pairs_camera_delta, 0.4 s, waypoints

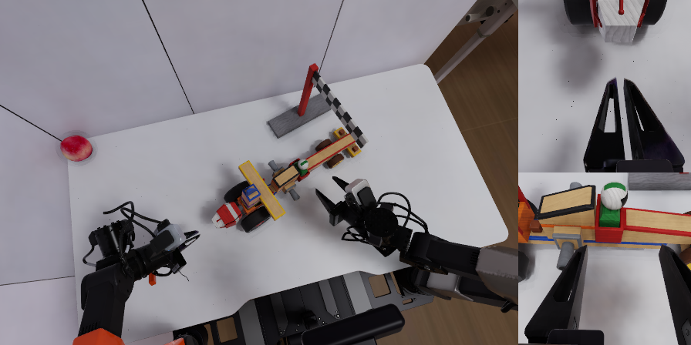R 166 33 697, -54 -59 60, 82 -52 24, 53. L -155 153 693, 64 -23 73, 57 78 -25, 6. Camera 823, 0 -28 -96

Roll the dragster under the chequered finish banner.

R: position x=+116 y=-79 z=+96 rotation rx=-5.5 ry=+2.3 rz=-1.3 grip=+1 | L: grip=-1
